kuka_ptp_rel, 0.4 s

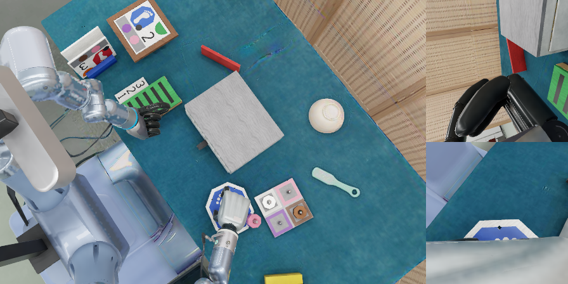R joints 27 -74 21 -101 -68 22 -32, 323 -162 72, -33 48 -81, 84 54 -1, 41, tips -24 87 123, -41 119 147, -39 76 93, -50 75 74, -64 75 60. L joints -124 -63 32 -121 9 5 177, 356 146 181, 94 14 -30, -31 8 -95, 22, tips 10 95 118, 34 111 147, 30 71 85, 43 79 70, 57 75 56. Camera 304 -154 1217, 10 14 -99, 82 -58 0

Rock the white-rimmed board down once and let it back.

R: PTP_REL {A1 1.18, A2 -0.95, A3 -1.80, A4 -0.32, A5 1.12, A6 1.78, A7 -2.23}
R: GRIP(39.8)
L: GRIP(27.9)
